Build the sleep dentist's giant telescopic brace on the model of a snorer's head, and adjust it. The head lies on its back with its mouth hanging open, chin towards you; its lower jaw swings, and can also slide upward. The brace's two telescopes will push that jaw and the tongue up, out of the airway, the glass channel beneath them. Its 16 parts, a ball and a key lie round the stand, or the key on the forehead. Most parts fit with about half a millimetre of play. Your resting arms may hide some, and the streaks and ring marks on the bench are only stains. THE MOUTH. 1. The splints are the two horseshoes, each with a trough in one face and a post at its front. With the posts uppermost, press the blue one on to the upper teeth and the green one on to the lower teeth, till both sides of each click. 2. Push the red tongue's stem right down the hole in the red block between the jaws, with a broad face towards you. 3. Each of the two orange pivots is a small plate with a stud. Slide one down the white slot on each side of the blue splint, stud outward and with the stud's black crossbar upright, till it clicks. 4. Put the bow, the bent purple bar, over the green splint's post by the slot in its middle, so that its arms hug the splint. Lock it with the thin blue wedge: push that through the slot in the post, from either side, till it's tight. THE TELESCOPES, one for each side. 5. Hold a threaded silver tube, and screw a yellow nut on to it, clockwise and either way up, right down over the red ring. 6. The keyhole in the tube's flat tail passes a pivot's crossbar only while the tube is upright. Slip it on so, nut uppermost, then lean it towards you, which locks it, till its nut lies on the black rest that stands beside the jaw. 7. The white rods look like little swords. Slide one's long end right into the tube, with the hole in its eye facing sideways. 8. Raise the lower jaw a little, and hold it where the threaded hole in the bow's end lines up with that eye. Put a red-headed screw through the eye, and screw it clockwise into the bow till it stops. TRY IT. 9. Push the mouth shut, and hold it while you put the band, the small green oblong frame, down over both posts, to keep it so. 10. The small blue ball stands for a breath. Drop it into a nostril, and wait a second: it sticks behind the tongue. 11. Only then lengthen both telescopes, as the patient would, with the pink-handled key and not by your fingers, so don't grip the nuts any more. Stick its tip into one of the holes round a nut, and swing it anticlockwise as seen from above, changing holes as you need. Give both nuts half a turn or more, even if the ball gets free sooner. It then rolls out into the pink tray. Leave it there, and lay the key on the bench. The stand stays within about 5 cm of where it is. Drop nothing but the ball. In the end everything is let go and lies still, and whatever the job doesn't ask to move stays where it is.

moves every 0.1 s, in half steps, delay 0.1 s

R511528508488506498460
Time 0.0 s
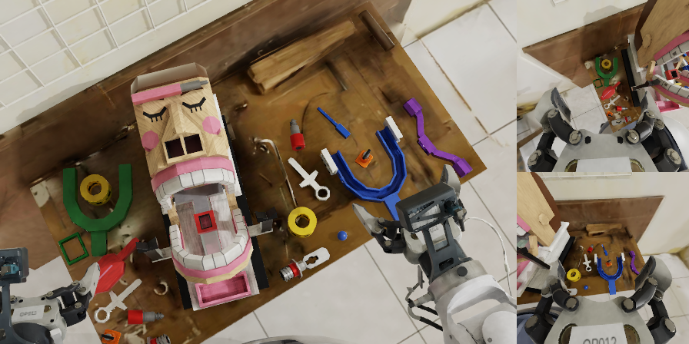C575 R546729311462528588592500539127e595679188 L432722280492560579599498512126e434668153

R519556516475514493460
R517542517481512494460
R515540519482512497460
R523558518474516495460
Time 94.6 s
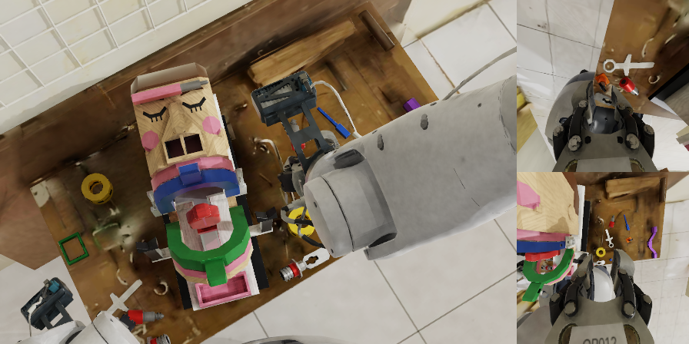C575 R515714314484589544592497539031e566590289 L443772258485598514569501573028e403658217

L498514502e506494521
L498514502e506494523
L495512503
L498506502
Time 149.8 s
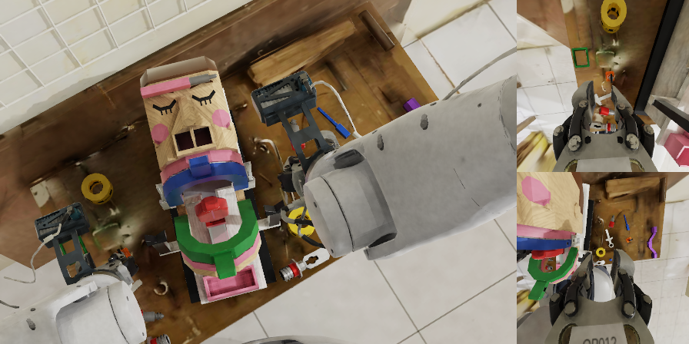C575 R515714314484589544592497539032e566590289 L443762286483590540590498543027e404657222

L514508503492492499500
L516508501492494499500
L518508503492494499500
L514508503492494499500e516498525
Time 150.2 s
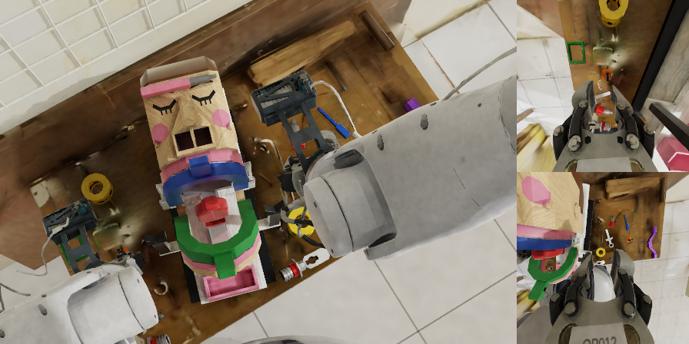C575 R515714314484589544592497539032e566590289 L445764286481592534588500548027e407658225

L511506504e510492524
L505500505
hold
hold
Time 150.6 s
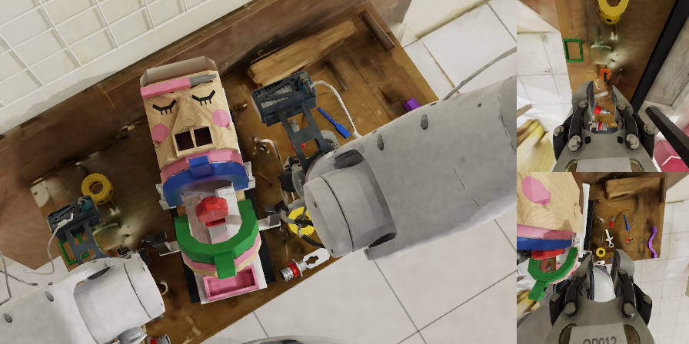C575 R515714314484589544592497539032e566590289 L446765287481593532587501549027e409658228

hold
hold
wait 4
L499518506
L498530512
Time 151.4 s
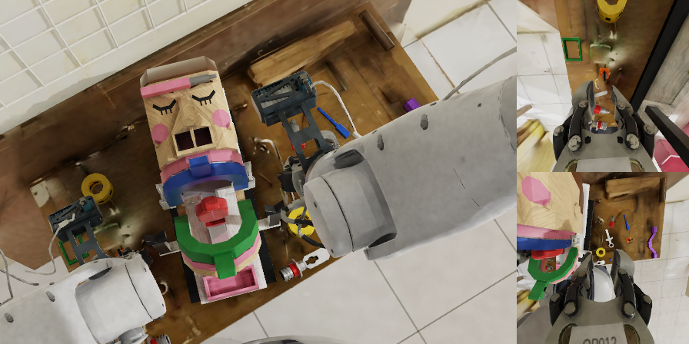C575 R515714314484589544592497539032e566590289 L447765287482593532587500549027e410658228

L494534511500498500500
L493524505
L495520503
L495518503
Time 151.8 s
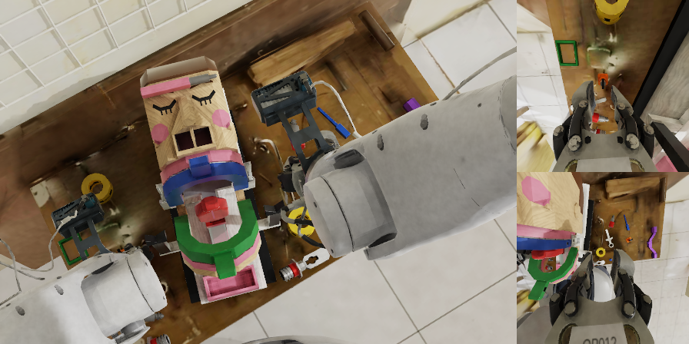C575 R515714314484589544592497539032e566590289 L446770289482593532587500550027e413660230

L495518503e513498517
L496518501e513496519
L495512507
L495512507
